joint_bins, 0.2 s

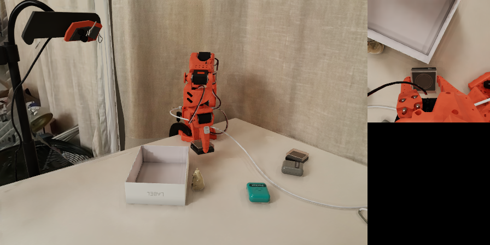R joints 39 -27 40 77 32, 112 -88 53, 0 0 -100, -99 17 0, 43. Camera 664 -474 364, -79 49 -36, 53 85 0

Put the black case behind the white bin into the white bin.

128 127 126 130 128 79
